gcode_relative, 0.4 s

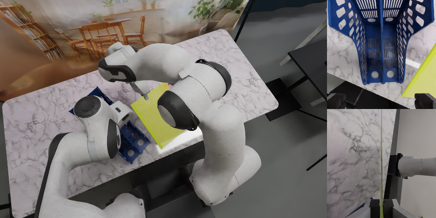R 452 -71 192, -75 -22 -62, -60 -17 78, 4. L 307 104 295, 0 0 -100, 41 -91 0, 78. Camera 81 -16 986, 33 -14 -93, -38 -92 0

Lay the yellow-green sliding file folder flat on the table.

T1 G91 G1 X8.7 Y2.4 Z-35.9 A1.7 B-5.8 C-0.2 S72.4
T2 G91 G1 X-9.9 Y-27.4 Z-18.5 A-0.1 B0.0 C0.3 S0.0
